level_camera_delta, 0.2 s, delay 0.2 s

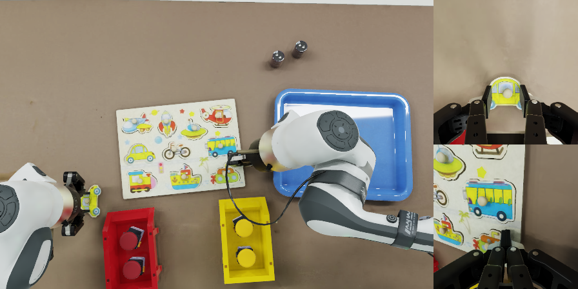R 54 847 74, -42 90 -6, 90 43 9, 2. L -312 846 -21, 1 100 1, -2 -1 100, 39. Camera 867, 1 99 14, 100 -1 0

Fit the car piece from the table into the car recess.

R500514501502500499499 L501502503500500500499
